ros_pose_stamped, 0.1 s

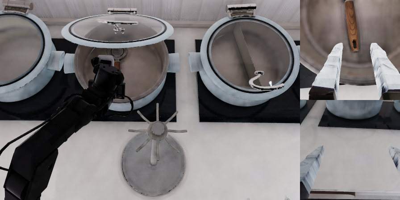R 128 -329 142, 99 1 -15, 1 -100 3, 101. L 481 125 149, 70 -5 -71, -7 -100 0, 39. Camera 109 -8 945, 37 1 -93, 3 -100 0
right_pose: {position: {x: 0.1279, y: -0.3293, z: 0.1417}, orientation: {x: 0.758, y: 0.017, z: 0.652, w: 0.008}}
right_gripper: {position: 0.1010}
left_pose: {position: {x: 0.4812, y: 0.1248, z: 0.1494}, orientation: {x: 0.924, y: -0.032, z: 0.381, w: 0.012}}
left_gripper: {position: 0.0389}

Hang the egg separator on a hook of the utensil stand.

right_pose: {position: {x: 0.1279, y: -0.3294, z: 0.1418}, orientation: {x: 0.758, y: 0.016, z: 0.652, w: 0.008}}
left_pose: {position: {x: 0.5001, y: 0.1247, z: 0.1282}, orientation: {x: 0.933, y: -0.007, z: 0.361, w: 0.004}}
left_gripper: {position: 0.0464}
